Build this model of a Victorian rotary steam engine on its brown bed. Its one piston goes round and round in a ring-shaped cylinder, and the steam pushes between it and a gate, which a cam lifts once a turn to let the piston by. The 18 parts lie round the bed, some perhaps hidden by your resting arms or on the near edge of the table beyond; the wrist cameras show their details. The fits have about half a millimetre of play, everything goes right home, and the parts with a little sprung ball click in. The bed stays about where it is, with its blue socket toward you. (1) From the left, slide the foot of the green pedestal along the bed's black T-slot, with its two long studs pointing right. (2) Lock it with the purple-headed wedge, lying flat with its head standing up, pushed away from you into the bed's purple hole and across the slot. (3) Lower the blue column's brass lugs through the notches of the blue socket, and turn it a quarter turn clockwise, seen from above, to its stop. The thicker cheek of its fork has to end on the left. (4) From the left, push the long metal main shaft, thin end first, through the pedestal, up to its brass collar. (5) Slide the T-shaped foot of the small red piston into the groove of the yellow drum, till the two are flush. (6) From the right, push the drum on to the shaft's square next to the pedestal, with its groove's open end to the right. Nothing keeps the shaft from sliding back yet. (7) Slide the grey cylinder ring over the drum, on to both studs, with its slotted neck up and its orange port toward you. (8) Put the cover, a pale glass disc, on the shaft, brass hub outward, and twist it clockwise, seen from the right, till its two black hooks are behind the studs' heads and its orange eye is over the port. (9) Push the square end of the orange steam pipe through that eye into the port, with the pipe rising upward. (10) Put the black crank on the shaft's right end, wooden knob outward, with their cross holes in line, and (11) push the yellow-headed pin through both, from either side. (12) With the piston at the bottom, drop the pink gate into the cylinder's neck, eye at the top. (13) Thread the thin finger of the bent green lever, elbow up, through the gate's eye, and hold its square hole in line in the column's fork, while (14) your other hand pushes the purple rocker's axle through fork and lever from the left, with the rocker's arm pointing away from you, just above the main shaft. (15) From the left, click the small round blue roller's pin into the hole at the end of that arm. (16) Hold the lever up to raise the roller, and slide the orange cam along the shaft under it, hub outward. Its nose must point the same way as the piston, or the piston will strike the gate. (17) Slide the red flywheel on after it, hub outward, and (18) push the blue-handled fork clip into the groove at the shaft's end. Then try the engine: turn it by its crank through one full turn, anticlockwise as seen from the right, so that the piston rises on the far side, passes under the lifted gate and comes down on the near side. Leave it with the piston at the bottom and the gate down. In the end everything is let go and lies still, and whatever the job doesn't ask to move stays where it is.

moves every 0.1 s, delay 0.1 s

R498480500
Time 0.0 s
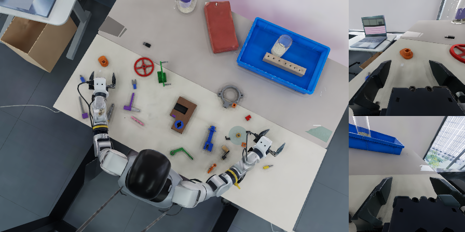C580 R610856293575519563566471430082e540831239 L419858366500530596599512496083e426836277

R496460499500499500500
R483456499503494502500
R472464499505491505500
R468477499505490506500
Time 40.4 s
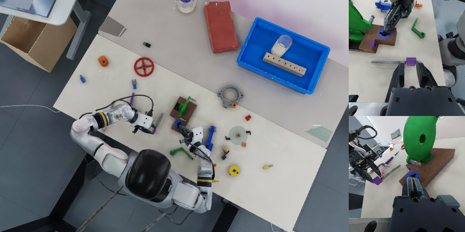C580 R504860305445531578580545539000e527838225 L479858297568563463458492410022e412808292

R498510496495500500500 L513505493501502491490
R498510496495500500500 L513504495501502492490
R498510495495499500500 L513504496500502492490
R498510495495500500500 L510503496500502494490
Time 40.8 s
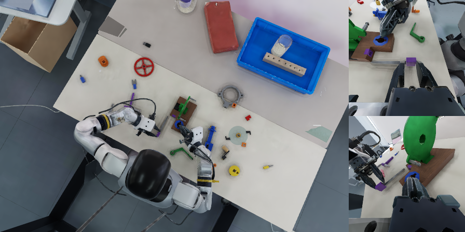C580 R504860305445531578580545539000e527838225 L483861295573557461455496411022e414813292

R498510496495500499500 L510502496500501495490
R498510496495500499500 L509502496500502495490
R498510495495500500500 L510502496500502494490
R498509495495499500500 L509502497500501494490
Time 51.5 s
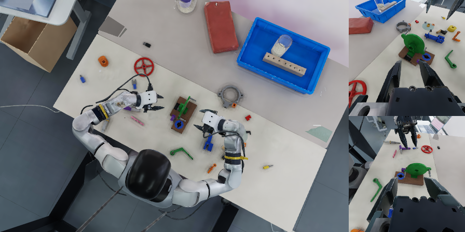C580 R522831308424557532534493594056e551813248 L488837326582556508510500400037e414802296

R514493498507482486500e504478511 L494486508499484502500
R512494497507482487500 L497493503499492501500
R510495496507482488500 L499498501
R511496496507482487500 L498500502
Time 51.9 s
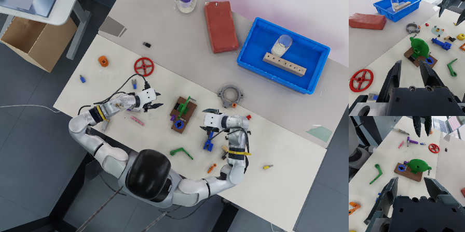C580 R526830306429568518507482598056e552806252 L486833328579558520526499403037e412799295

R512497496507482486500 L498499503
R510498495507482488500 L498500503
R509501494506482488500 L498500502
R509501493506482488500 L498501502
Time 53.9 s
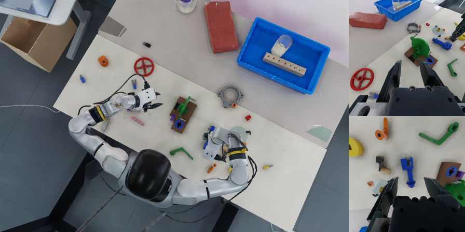C580 R537851285492600499408492539056e555794249 L486832328578558521527499404037e412798295

R503504502505495495500
R503504501505496495500
R503505500505495495500
R503504501505496496500
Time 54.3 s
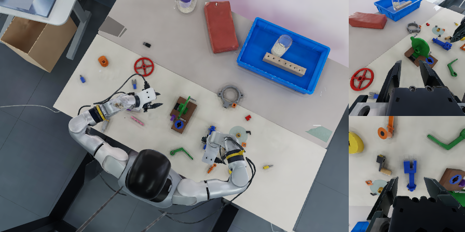C580 R537854284496600501406495533056e555796247 L486832328578558521527499404037e412798295

R503503502504496496500
R503503502504496496500
R503503502504496496500
R502502502504497497500
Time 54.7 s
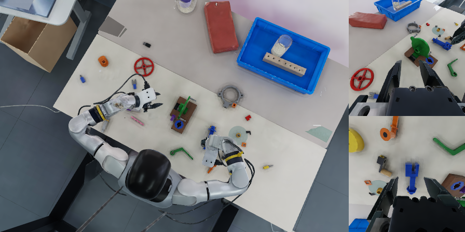C580 R537856282499600503404498527056e555797246 L486832328578558521527499404037e412798295

R503499504503499497500
R503497505503501498500
R503497505
R502497505
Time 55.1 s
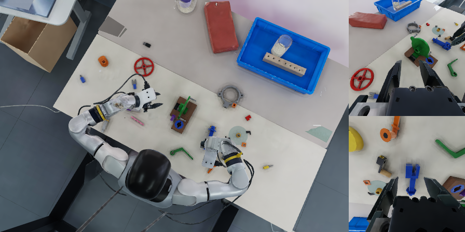C580 R537857282500600505403499525056e556797245 L486832328578558521527499404037e412798295

R503497505
R502497504
R502498504
R502498503
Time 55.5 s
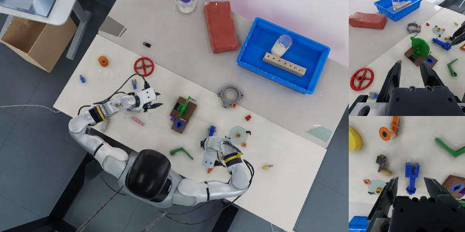C580 R537857282501600506403499526056e556797245 L486832328578558521527499404037e412798295

R501499502
hold
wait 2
R498507502499501501500
R497513503499502502500
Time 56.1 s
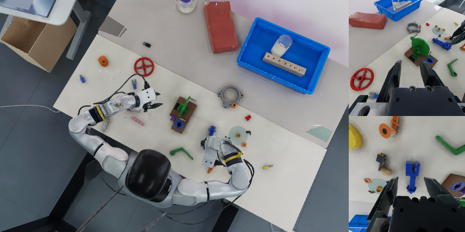C580 R538857283501600507403499526056e555798245 L486832328578558521527499404037e412798295

R497517502499502501500
R499517500499502501500
R499514500
R500509499
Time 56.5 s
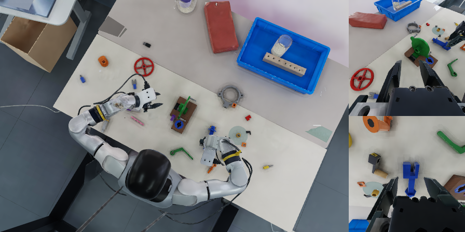C580 R537861284500600506404498528056e555800247 L486832328578558521527499404037e412798295

R500508499
R500509498
R499511498
R500511498
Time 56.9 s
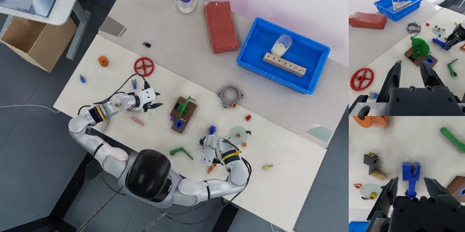C580 R537864285500600506404498528056e555802247 L486832328578558521527499404037e412798295

R499509498
R500506497
R500504497
R499503497498501500460
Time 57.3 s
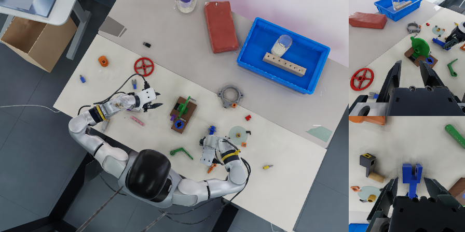C580 R537866285500600507404498528056e554803248 L486832328578558521527499404037e412798295

R499503497498501500460
R499502497499500500460
R498502497499500501466
R499502497499500501466
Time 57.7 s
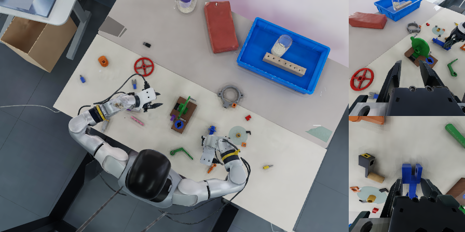C580 R537866285500600507404498528035e554803248 L486832328578558521527499404037e412798295

R500502497499500500466
R500501497
R500501497
R499501498
R499501498
R499501498
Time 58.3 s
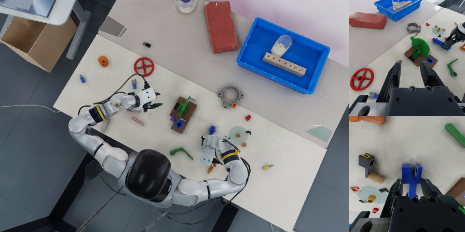C580 R537866285500600507404498529035e554802247 L486832328578558521527499404037e413799295

R499501498
R499501498
R499501498
R497487497499502504490 L506513495494501499463
R495473495498505508490 L511526490488502498463
R495474497499503507490 L509524492489502499477
R490483499500505511490 L507527492488502501500
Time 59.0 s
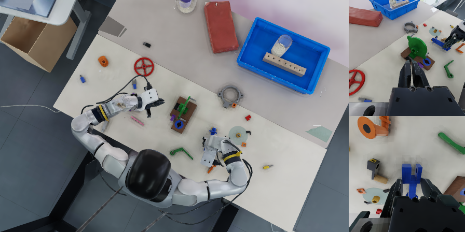C580 R537861283495600504406494534035e555800246 L489838326580558515525489404000e415803296

R487493497500507515490 L510531489486502501500
R491495498500507513490 L510524491489502500500
R491495500500508513490 L509525491489502500500
R488494501499509515490 L510528490487502500500
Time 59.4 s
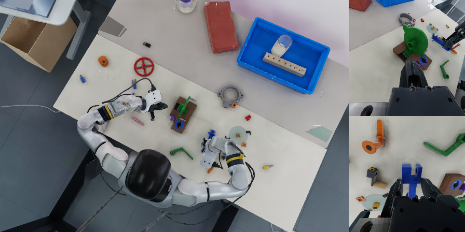C580 R533860281482598502410482540035e556799244 L492847323580559505524475406000e418809298

R490494501500507512490 L510522491490502499500
R489493503499508513490 L507520493492502500500
R487492503499510515490 L508519493492502500500
R483490503497512518490 L508518493493502500500
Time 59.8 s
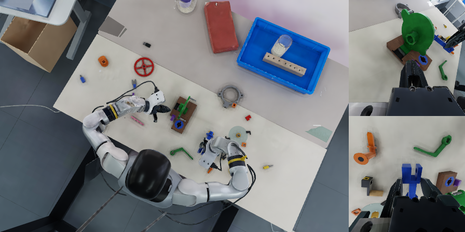C580 R530859280467594502419470550035e556799243 L496855320581558496522462410000e422814298

R482489503497512519490 L503512496496502500500
R483487505496513519490 L501507498
R482487506496513520490 L502506498
R482486507496513519490 L502506498
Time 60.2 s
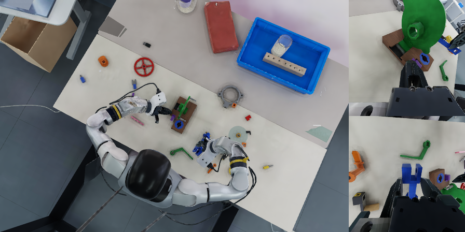C580 R524856280448585503435458564035e556800242 L497859319581558493522459411000e424816299

R482485508496513519490 L502507498
R484484509495513519490 L501508497
R485484511495514519490 L501508497
R486484511495513519490 L501508497
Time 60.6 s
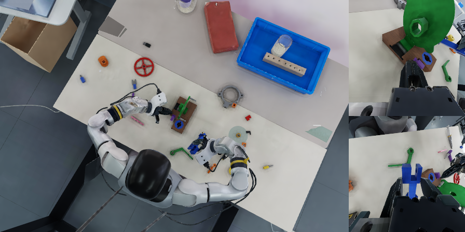C580 R519853282432573506456452576035e556802242 L497861320581558493522459411000e425817298

R486484511494513519490 L501508497
R487483513494513519490 L500508497
R488483514494513519490 L498507496
R489483515494513519490 L498507495
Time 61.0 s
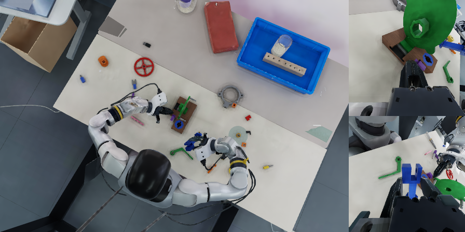C580 R514849284420558512478452585035e555804242 L498861320583556493520459411000e425818298

R489483516493513518490 L498507495
R490483516493513518490 L498507495
R491483517493513518490 L497507495
R490483516493512519490 L497507496
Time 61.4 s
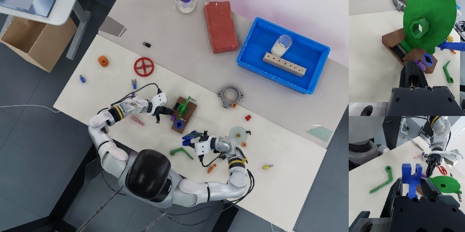C580 R511845289412543520501459591035e555806243 L498861320583555493520460411000e425818298

R491483517493512519490 L498506496
R491484518493512519490 L498506496
R492484518493511519490 L498506496
R492484519493511519490 L498506496
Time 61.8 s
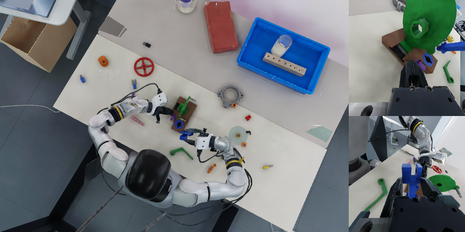C580 R508842294408527529521471593035e554808243 L498861320583555493520460411000e425818298

R493485520492511519490 L498506496
R492486519493510517490 L498506496
R493488518494509515490 L498506496
R493489515495508513490 L498506496
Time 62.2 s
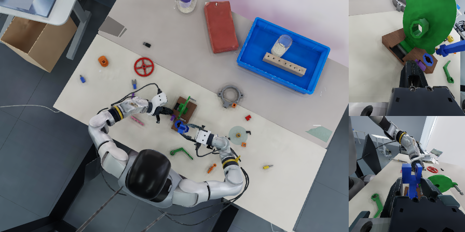C580 R505839299409513539537486592035e553811245 L498861320583555493520460411000e425818298

R496491510498505508490 L498506496
R496494508499503506490 L498506496
R496497508499503506490e496510501 L498506496
R496498509499504507490e495512501 L498506496
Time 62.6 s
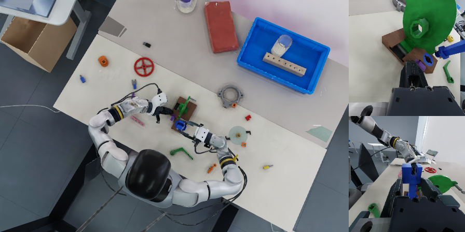C580 R504839301410508542542494591035e552813245 L498861320583555493520460411000e425818298

R498498511499504506490 L498506496
R498496511501504506490 L498506496
R499496509501503505490 L498506496
R500495506502502503490 L498506496
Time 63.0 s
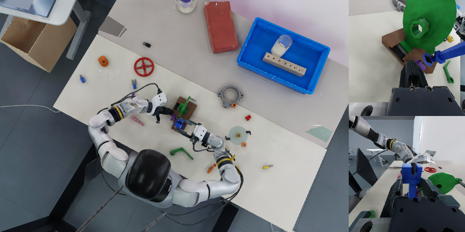C580 R502841304411503546546501589035e550816245 L498861320583555493520460411000e425818298

R501493505 L498506496
R501493503 L498506496
R500493503 L498506496
R500492503 L498506496
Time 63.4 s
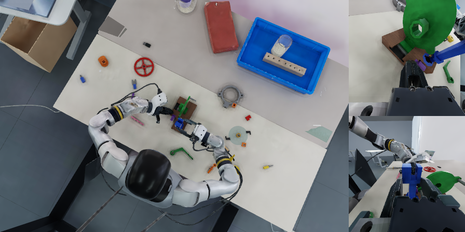C580 R503840304412502547547501588035e550817246 L498861320583555493520460411000e425818298

R500494502 L498506496
R500496501 L498506496
R499496501 L498506496
R499498501 L498506496
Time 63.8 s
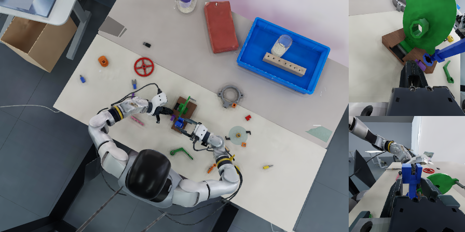C580 R503839305412501548548500588035e550817246 L498861320583555493520460411000e425818298

L498506496
L498506496
L498506496
L498506496
R500502501 L498506496
R500505502499500499490 L498506496
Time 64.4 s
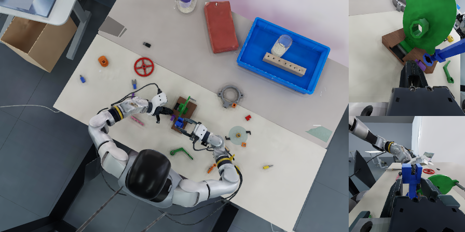C580 R502839305412500547547500588035e550817246 L498861320583555493520460411000e425818298

R500507503 L498506496
R501508503 L498506496
R500506501 L498506496
R501504500 L498506496
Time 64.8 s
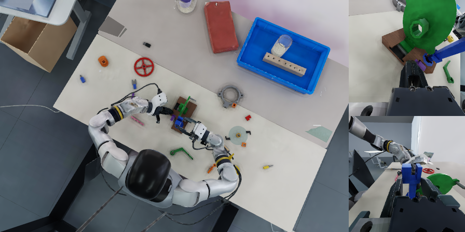C580 R502840306412501548548500588035e549818247 L498861320583555493520460411000e425818298

R501502499 L498506496
R501502499 L498506496
R501502499 L498506496
R501502499 L498506496
R501502499 L498506496
R500502499 L498506496
L498506496
L498506496
L498506496
L498506496
R500501499500501500490 L498506496
R500501498 L498506496
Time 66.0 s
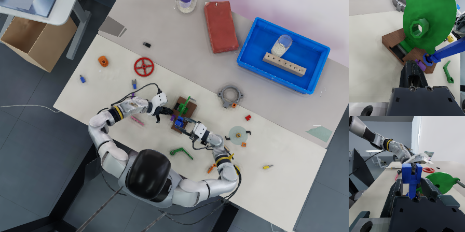C580 R502841306412502548548500588035e549818247 L498861320583555493520460411000e425818298

L498506496
L498506496
R499500500 L498506496
R499502500 L498506496
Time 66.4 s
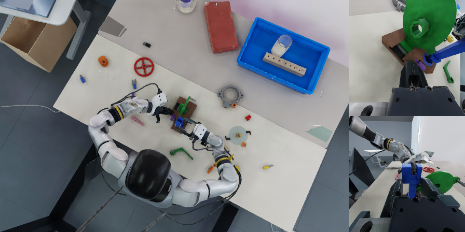C580 R502841305412502548548500588035e549818246 L498861320583555493520460411000e425818298

R499503500 L498506496
R500504500 L498506496
R501505501 L498506496
R500505501 L498506496
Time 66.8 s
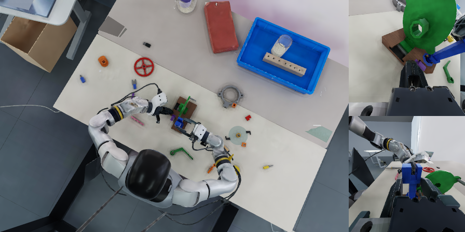C580 R502842306413501548548500587035e549819247 L498861320583555493520460411000e425818298

R500504501 L498506496
R501502500 L498506496
L498506496
L498506496
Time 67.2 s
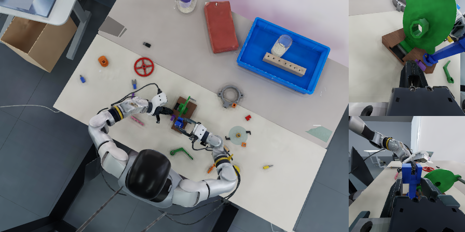C580 R502843306412501548548499588035e548820247 L498861320583555493520460411000e425818298

L498506496
L498506496
L498506496
L498506496
R500503500 L498506496
R500506501 L498506496
R500508501 L498506496
R500507500 L498506496
R500506500 L498506496
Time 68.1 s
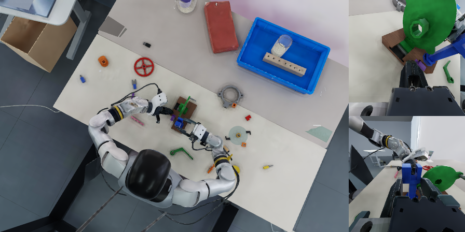C580 R502845306413502549549500587035e547821247 L498861320583555493520460411000e425818298

R500505499500500499490 L498506496
R500506499499500499490 L498506496
R499505498 L498506496
R499505499 L498506496
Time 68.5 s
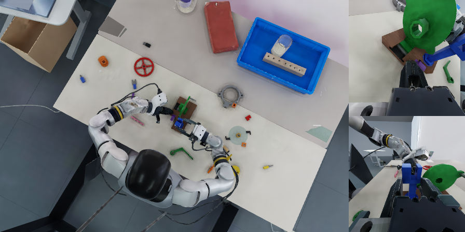C580 R502846306412501548548499588035e546822247 L498861320583555493520460411000e425818298

R499505498 L498506496
R499505498 L498506496
R499505498 L498506496
R499505499 L498506496
R499504499 L498506496
R500504499 L498506496
R499503499498506499490 L498506496
R499503500498513499490 L498506496
R499502500498517499490 L498506496
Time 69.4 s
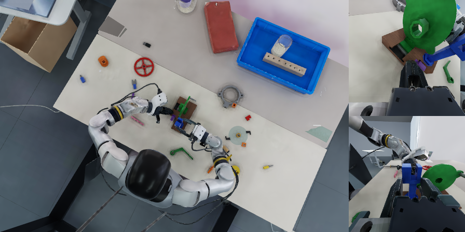C580 R502846306416501554554499584035e547822246 L498861320583555493520460411000e425818298

R500501501499518500490 L498506496
R500501501499518500490 L498506496
R500501501499519500490 L498506496
R500502501499519499490 L498506496
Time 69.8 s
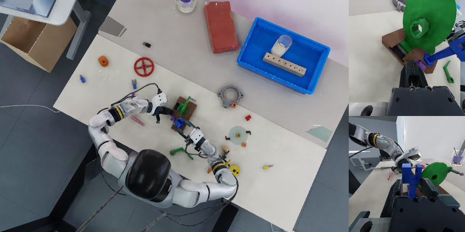C580 R502846306428501569569500572035e548821241 L498861320583555493520460411000e425818298

R499502500499519499490 L498506496
R499502501499519499490 L498506496
R500501500499519499490 L498506496
R500501501499519499490 L498506496
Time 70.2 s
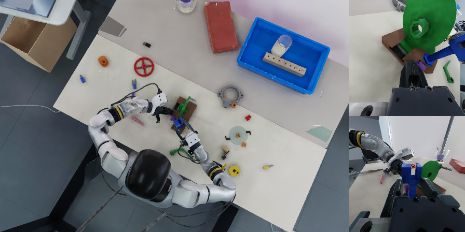C580 R502846307446501584584500554035e548822238 L498861320583555493520460411000e425818298

R500501501499519499490 L498506496
R500502500499519499490 L498506496
R500502500499519499490 L498506496
R500502500500519499490 L498506496
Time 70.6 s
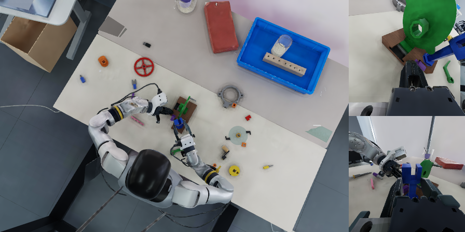C580 R502846307470501595595500530035e545826236 L498861320583555493520460411000e425818298

R499501500499519499490 L498506496
R499501500499519499490 L498506496
R499502500499519499490e480517495 L498506496
R500502499499512500490e486512495 L498506496
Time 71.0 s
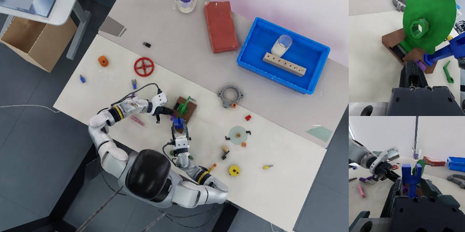C580 R503846307494501600600500506035e541831235 L498861320583555493520460411000e425818298

R500501500499505499490 L498506496
L498506496
R499501499 L498506496
R499501499 L498506496
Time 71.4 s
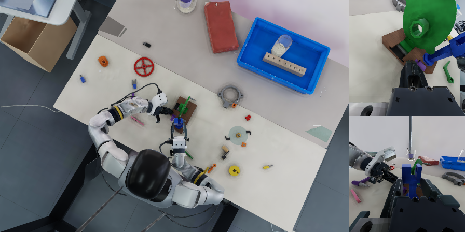C580 R503846307498501600600499502035e538833234 L498861320583555493520460411000e425818298

R498501499 L498506496
R499501499 L498506496
L498506496
L498506496
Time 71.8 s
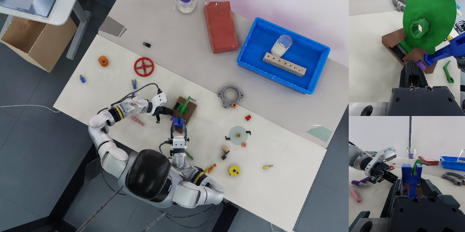C580 R503846307498501600600499502035e538833234 L498861320583555493520460411000e425818298

R500501499500500500514 L498506496
R500501499500500500512 L498506496
R500500499500500501510 L498506496
R498494501502500503500 L498506496
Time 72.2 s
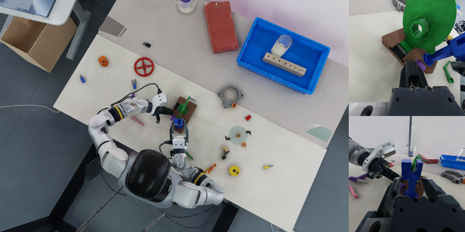C580 R503848307498504600600497502046e538833234 L498861320583555493520460411000e425818298

R498495501502500502500 L498506496
R498495501 L498506496
R499496501 L498506496
R499497501 L498506496
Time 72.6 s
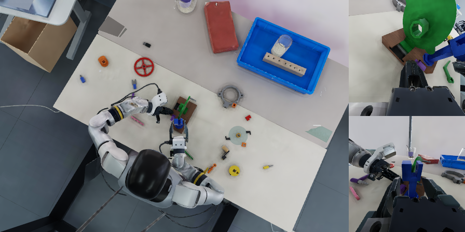C580 R503847307498503600600498502046e538833233 L498861320583555493520460411000e425818298

R500505494501499500500 L498506496
R502513487500498499500 L498506496
R503519481499497498500 L498506496
R503522479498497497500 L498506496
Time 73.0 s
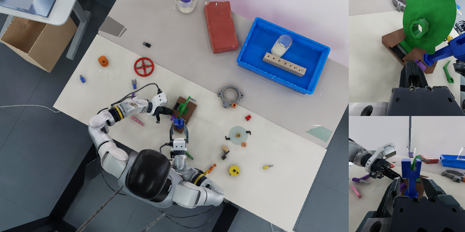C580 R503849305497503600600499503046e539832232 L498861320583555493520460411000e425818298

R506507484496491495500 L498506496
R510494488493486492500 L498506496
R512484492491482491500 L498506496
R507483494490481493500 L498506496
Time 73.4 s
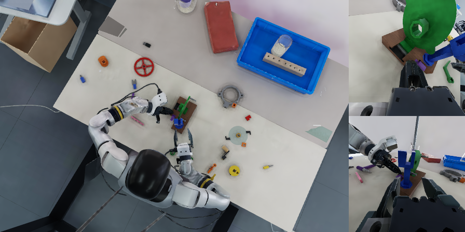C580 R507849299483509598598489518046e545824229 L498861320583555493520460411000e425818298

R505486496489481493500 L498506496
R505488497489482493500 L498506496
R504489498488482493500 L498506496
R504490499489482492500 L498506496
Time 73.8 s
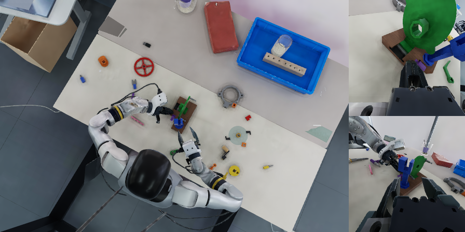C580 R509844298462524589589483542046e553810229 L498861320583555493520460411000e425818298

R504490500489482492500 L498506496
R504492500489482492500 L498506496
R504493501489483491500 L498506496
R504493502490483491500 L498506496
